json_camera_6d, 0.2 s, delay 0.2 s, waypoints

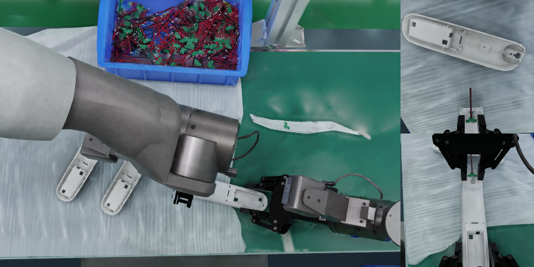R 84 107 830, -80 -6 60, 24 -94 24, 33. L -18 76 802, -5 24 97, 24 -94 24, 16. Camera 842, 5 -24 -97
{"right": {"position": [0.084, 0.107, 0.830], "rotation": [-0.549, -0.335, -0.766, 0.244, -0.940, 0.237], "gripper": 0.033}, "left": {"position": [-0.018, 0.076, 0.802], "rotation": [-0.970, -0.242, 0.009, 0.237, -0.941, 0.242], "gripper": 0.016}}

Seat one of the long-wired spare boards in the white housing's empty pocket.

{"right": {"position": [0.083, 0.107, 0.830], "rotation": [-0.556, -0.337, -0.760, 0.240, -0.940, 0.241], "gripper": 0.020}, "left": {"position": [-0.019, 0.075, 0.805], "rotation": [-0.970, -0.243, 0.003, 0.237, -0.941, 0.241], "gripper": 0.013}}
